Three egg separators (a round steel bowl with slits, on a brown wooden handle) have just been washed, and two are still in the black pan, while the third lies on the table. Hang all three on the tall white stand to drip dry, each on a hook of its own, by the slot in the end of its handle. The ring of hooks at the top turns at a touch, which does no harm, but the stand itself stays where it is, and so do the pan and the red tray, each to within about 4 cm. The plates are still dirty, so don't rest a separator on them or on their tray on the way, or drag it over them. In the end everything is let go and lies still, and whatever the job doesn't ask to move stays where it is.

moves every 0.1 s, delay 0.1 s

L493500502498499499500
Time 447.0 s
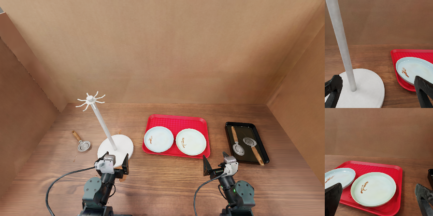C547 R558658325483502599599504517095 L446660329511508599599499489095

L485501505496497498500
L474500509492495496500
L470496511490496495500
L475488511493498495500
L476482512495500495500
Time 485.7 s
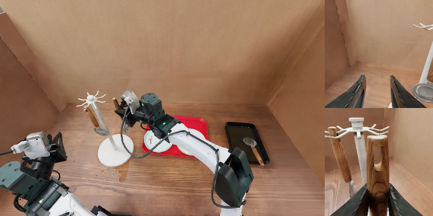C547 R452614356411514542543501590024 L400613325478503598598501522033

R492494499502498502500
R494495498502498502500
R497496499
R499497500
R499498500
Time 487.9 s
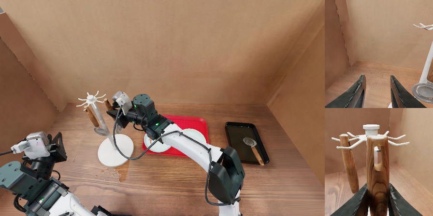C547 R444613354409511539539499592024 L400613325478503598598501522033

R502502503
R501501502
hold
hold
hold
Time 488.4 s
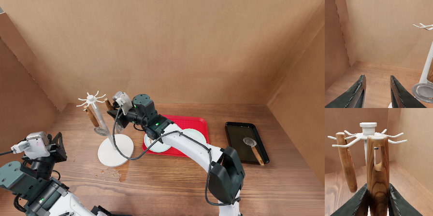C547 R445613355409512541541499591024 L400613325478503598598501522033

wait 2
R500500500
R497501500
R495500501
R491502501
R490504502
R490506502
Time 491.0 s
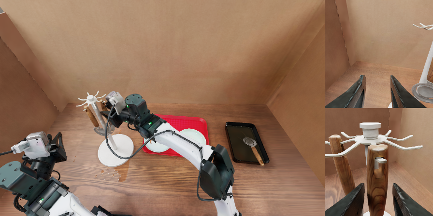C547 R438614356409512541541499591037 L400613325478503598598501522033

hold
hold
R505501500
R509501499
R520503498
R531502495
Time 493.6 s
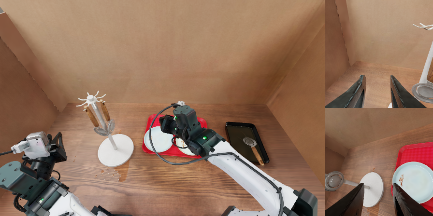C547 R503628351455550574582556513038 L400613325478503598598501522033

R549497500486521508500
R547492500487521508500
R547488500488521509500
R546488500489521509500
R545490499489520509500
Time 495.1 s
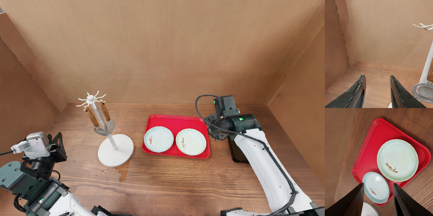C547 R555638350497583556538552424038 L400613325478503598598501522033

R544529494488525504506
R544529493488525503500
R545529493488525503500
R544528492488525503500
R544528492488525503500
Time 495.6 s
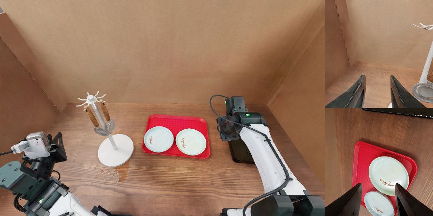C547 R571647350508590544508543410043 L400613325478503598598501522033

R544526492488525503500
R544523493489525503500
R544519495490525503505
R543515497492525502505
R543514497492525502500
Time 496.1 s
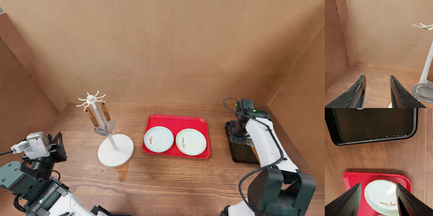C547 R587658349513596525475527407047 L400613325478503598598501522033

R543515496492526502500
R544516496492526502500
R544516495491526502500
R544516495491525501505
R543516496491525501505
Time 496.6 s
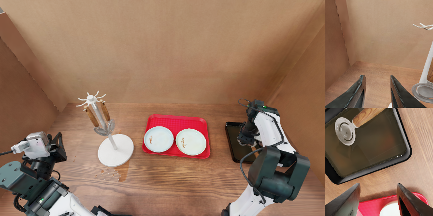C547 R605667349514599507443513419050 L400613325478503598598501522033

R542515495491525501500
R539513495492523501500
R531510495494518500500
R526508495495515500500
R522506494495513500500
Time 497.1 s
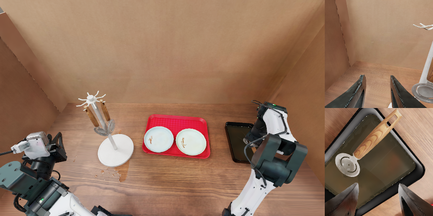C547 R618673348511599494424504435053 L400613325478503598598501522033

R520505494495512500500
R518505494496510500500
R515504494496508500500
R513502494497507500500
R512502493497506500500
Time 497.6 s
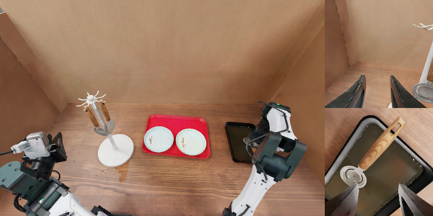C547 R623676349508599489417501445053 L400613325478503598598501522033

R512503493497506500500
R513503493496506500500
R512503493496506500500
R509502494497504500500
R507500493497503500500
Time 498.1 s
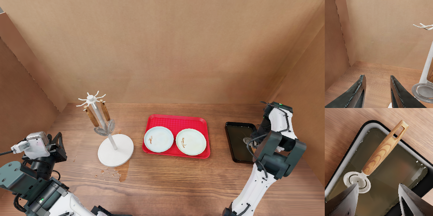C547 R626677348507599487414499450053 L400613325478503598598501522033

R506499493
R506500493
R505501493
R504501494
R502500497
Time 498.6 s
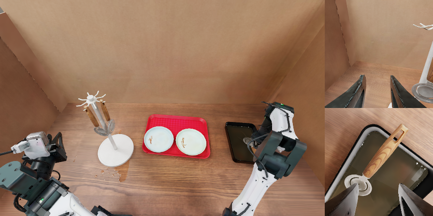C547 R627677347506599485413498451053 L400613325478503598598501522033

hold
hold
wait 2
R501505498
R502510496500501499500
R504522491
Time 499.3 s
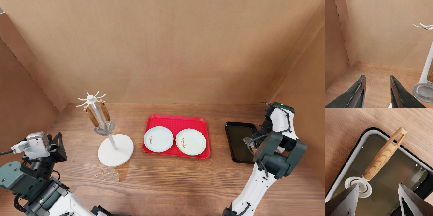C547 R628677347507599484412498452053 L400613325478503598598501522033

R502529487498502500500
R501522486
R500516489
R500513492500501499500
R499512492
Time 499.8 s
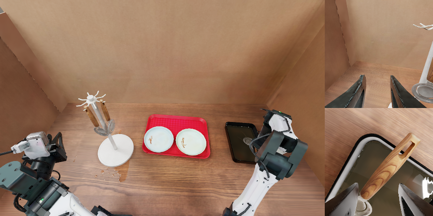C547 R630688344506598482411497454053 L400613325478503598598501522033

R499509493
R498507493
R498506494
R498506494
R498505494
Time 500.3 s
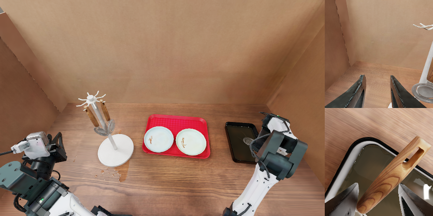C547 R630693343507598482411498455053 L400613325478503598598501522033

R498504494
R498503495
R498501496501499500495
R498500496501499500495
R497499496500499500494
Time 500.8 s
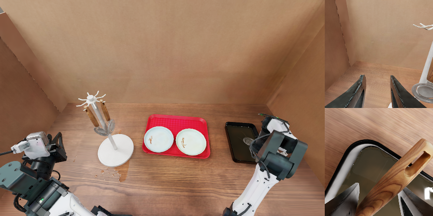C547 R630695342507598482411498455049 L400613325478503598598501522033

R497498496500499500494
R497498497500499500494
R497498497501499500494
R498498498501499500494
R498496498501499500494
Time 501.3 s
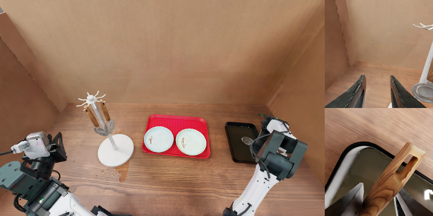C547 R630696341506598481411497455039 L400613325478503598598501522033

R500493501502499499494
R500493502502499499494
R500495502501500500494
R500498501501500500494
R500500502501500500494
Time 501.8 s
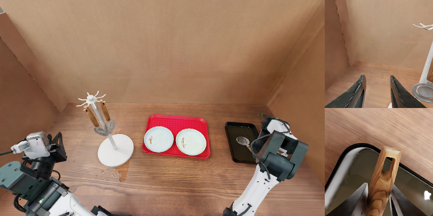C547 R630695341507598482411498455028 L400613325478503598598501522033

R500500501500500500494
R500500500500500500494
R500500501500500500494
R500500501500500500495
R500500501500500500507
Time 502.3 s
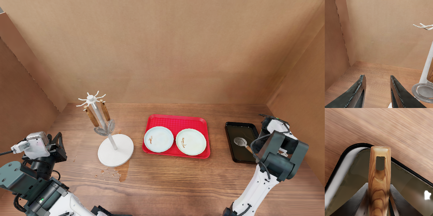C547 R630694341507598483411498455024 L400613325478503598598501522033

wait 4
R500496501
R500492501
R499477502501498500500
R498463504501496500500
R492451509503490499500
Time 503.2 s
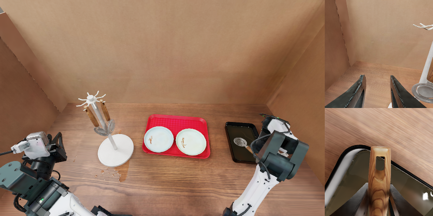C547 R629692340505598480411496454024 L400613325478503598598501522033

R487445512505486497500
R475451512506480496500
R467460513506476494500
R461469509505475494500
R460478503502475494500
